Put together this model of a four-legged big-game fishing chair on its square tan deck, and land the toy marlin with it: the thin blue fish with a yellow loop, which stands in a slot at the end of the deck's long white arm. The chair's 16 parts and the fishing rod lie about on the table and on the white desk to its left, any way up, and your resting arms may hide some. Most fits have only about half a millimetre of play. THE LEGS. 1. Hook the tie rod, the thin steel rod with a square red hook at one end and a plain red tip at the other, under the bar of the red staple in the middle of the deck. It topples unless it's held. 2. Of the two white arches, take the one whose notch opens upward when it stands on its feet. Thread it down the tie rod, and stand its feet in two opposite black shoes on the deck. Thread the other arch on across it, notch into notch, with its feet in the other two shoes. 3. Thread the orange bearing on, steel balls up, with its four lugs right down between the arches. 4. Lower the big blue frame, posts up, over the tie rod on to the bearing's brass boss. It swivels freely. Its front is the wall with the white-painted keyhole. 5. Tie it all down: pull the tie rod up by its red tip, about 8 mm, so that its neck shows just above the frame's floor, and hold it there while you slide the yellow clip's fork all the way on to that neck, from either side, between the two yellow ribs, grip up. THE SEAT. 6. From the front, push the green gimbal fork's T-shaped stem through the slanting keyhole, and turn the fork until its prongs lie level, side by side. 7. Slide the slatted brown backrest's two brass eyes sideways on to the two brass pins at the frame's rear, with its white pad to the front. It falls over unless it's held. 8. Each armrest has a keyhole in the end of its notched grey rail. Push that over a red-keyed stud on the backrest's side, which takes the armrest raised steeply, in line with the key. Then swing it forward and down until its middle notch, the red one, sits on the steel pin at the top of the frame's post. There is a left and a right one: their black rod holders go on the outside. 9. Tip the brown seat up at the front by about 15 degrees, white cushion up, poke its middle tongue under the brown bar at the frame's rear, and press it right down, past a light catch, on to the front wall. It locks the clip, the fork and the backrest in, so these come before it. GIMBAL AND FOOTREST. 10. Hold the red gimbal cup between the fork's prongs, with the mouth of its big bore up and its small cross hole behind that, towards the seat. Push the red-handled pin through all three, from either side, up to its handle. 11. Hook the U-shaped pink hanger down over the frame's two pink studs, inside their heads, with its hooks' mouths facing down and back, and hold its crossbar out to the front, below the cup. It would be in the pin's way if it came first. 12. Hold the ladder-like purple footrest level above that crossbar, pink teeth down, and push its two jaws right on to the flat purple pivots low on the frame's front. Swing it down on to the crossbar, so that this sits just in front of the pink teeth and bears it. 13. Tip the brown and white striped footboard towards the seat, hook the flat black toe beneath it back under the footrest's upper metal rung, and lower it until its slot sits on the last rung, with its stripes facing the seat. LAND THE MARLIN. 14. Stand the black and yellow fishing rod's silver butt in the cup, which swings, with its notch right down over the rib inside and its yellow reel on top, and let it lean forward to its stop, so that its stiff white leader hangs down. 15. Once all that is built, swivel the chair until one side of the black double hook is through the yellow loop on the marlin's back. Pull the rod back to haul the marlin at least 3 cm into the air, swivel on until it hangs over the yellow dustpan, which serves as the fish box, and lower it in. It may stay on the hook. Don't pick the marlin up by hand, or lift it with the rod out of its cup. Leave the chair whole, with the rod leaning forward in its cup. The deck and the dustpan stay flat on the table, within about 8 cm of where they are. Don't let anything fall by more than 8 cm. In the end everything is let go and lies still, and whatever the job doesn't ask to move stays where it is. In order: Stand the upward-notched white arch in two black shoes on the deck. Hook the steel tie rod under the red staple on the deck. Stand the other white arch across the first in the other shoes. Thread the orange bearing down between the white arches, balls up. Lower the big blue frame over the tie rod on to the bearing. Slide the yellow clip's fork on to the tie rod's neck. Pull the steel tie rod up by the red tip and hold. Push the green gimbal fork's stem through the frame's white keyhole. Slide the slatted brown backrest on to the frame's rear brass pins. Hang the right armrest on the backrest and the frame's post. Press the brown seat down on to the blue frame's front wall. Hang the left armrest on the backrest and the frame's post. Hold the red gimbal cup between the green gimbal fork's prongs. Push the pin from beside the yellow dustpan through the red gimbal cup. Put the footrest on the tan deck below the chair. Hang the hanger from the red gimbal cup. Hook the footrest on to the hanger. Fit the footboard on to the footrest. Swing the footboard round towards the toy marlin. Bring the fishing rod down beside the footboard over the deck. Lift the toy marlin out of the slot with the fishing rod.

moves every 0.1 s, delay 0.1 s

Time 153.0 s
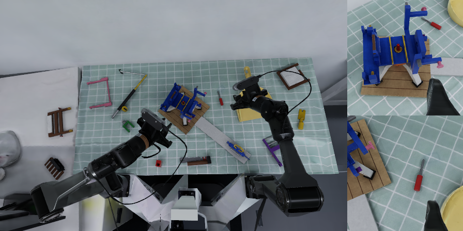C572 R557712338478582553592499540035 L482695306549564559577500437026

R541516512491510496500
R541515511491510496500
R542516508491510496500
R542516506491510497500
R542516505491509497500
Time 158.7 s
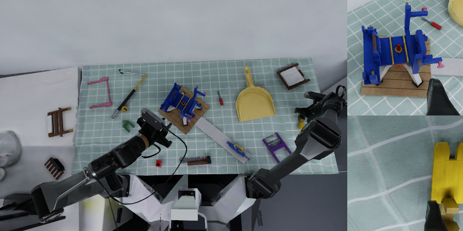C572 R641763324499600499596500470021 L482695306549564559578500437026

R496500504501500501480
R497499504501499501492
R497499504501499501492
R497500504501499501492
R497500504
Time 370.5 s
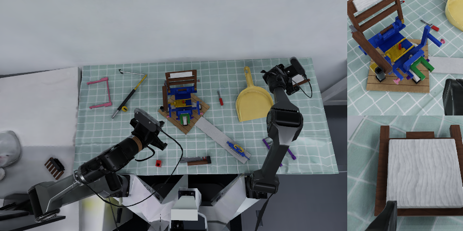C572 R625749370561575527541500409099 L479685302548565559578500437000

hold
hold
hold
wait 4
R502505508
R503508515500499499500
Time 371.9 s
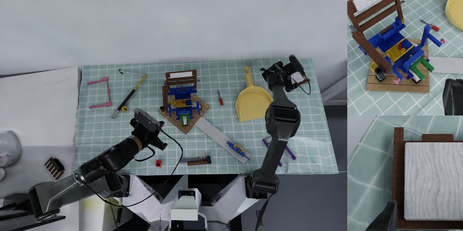C572 R627753376561574529541501409099 L479685302548565559578500437000

R506508505
R506507505
R505507505
R505506504
R503503503500500499460
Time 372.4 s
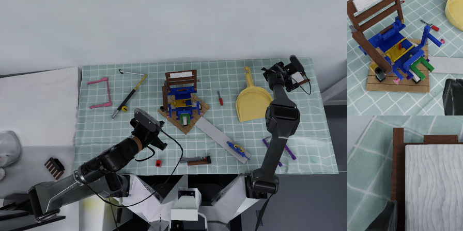C572 R629756377561574528541501409099 L479685302548565559578500437000

R502501502500500499460
R501500502500500499460
R501500502500499499460
R500500502500499500460
R500500501500499500460
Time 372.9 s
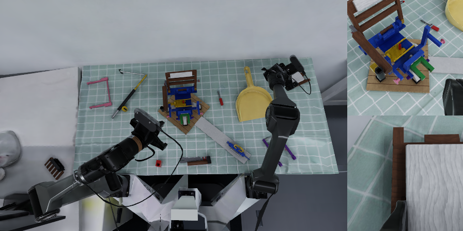C572 R630756378561574528541501409083 L479685302548565559578500437000

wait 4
R500494500
R499489500
R498480498
R497471497
R496463498
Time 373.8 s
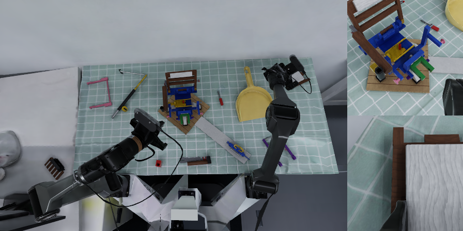C572 R629756378560575529543500410083 L479685302548565559578500437000

R496457497
R497466498
R497477498
R497485498
R497488498
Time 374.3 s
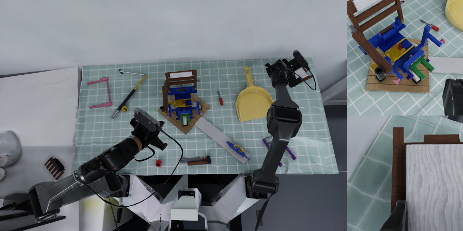C572 R629747378560574529543501410083 L479685302548565559578500437000

R497488499
R497488499
R497490499
R497493501
R498496501
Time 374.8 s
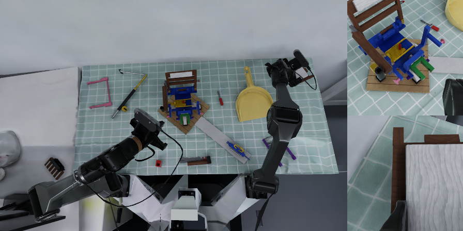C572 R628745377560574529542501409083 L479685302548565559578500437000

hold
hold
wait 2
R498489499501500500490
R496477498502500501490
R489459495505500502490
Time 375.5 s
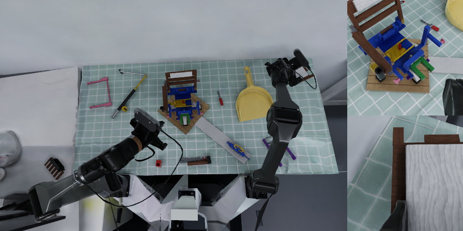C572 R628742377560574529542502409083 L479685302548565559578500437000

R483448494507500503490
R473444492509498504490
R466447491509497504490
R456456491508494505490
R449463492507492505490
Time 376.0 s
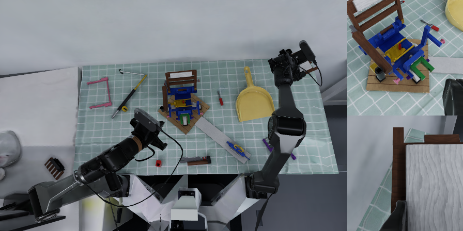C572 R618718375557572540543516411083 L479685302548565559578500437000

R450474492504491504490
R454482493502490503490
R458487493501491503490
R460490493500490502490
R459491493500490502490
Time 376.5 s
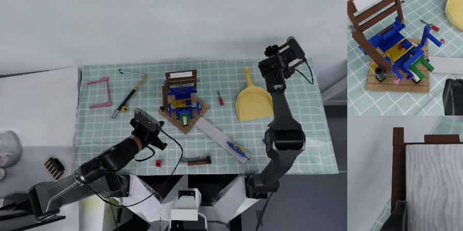C572 R598706373547572552553524419083 L479685302548565559578500437000

R458492493500490501490
R471497495499493501490
R471498494499492500490
R467498492498491500490
R461496491498489500490
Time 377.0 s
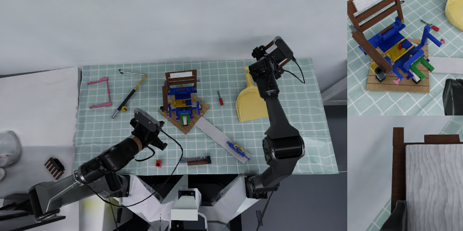C572 R584702370540572557562525426083 L479685302548565559578500437000

R471498494499492501490
R470499493499492500490
R467500490498491500490
R462499488498489500490
R471500492498491500490
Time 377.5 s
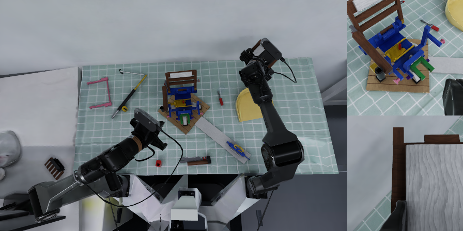C572 R571699367533572561570525433083 L479685302548565559578500437000

R471501491498491500490
R468501488497490499490
R463500485497488499490
R471501489498491499490
R472502488498490499490
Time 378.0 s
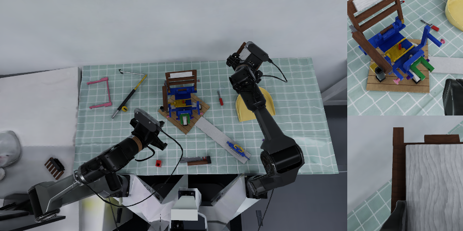C572 R557697363524574563579524443083 L479685302548565559578500437000

R469502486498489499490
R463501482497488499490
R472502487498491499490
R472503486498490499490
R470502483498489499490
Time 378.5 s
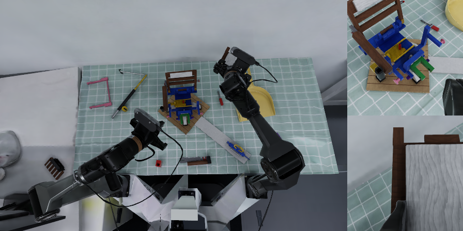C572 R544695357515575565586522455083 L479685302548565559578500437000

R465502479497487498490
R473503485497490499490
R473504483497490498490
R471503481497489498490
R466502476497487498490
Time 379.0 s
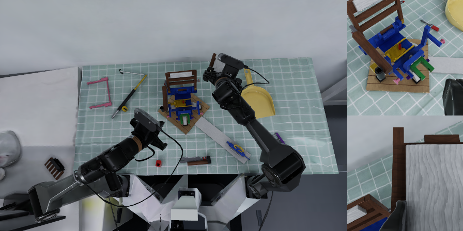C572 R534694350507576564592520466083 L479685302548565559578500437000

R475502483498490499490
R475503482498490498490
R472504478498488498490
R468504473497486497490
R476504481498489498490
